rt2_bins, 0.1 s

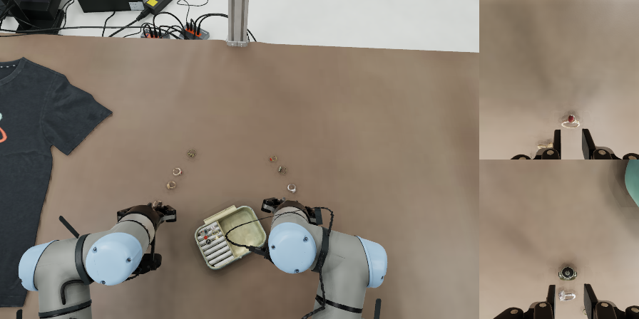R 445 -172 38, 51 -13 -85, 25 97 -1, 30. L 423 172 37, 51 3 -86, -5 100 0, 23. Camera 211 -28 844, 40 -1 -92, 3 -100 3

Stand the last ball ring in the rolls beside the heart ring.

0 128 128 128 128 128 128 165 128 128 128 128 128 127 223
